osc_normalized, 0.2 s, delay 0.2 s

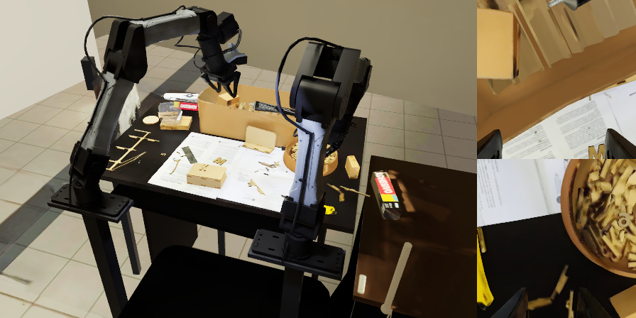R 277 -282 118, 5 22 -97, 99 -17 2, 31. L 437 53 172, 24 -20 -95, -43 -90 7, 66. Camera -636 -347 712, 78 26 -57, 32 -95 0

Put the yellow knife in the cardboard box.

[-0.124, -0.034, 0.001, 0.048, -0.003, 0.002, 0.32, -0.139, -0.028, -0.004, 0.007, 0.031, 0.026, -0.18]
